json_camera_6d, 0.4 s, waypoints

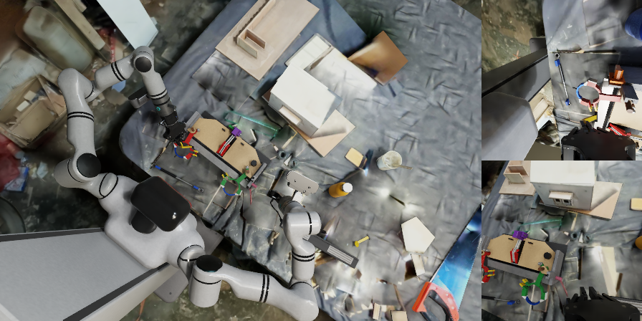R 130 119 1110, -9 -12 99, 90 43 13, 12. L -223 -66 1163, 20 72 66, 62 -62 49, 4. Camera 1321, 0 -17 -98
{"right": {"position": [0.130, 0.119, 1.110], "rotation": [0.437, -0.897, -0.068, 0.896, 0.426, 0.127], "gripper": 0.012}, "left": {"position": [-0.223, -0.066, 1.163], "rotation": [-0.760, -0.309, 0.573, 0.618, -0.617, 0.487], "gripper": 0.004}}

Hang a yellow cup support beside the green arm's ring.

{"right": {"position": [0.130, 0.119, 1.110], "rotation": [0.436, -0.897, -0.068, 0.896, 0.425, 0.127], "gripper": 0.012}, "left": {"position": [-0.154, -0.028, 1.173], "rotation": [-0.937, 0.005, 0.349, 0.280, -0.584, 0.761], "gripper": 0.000}}
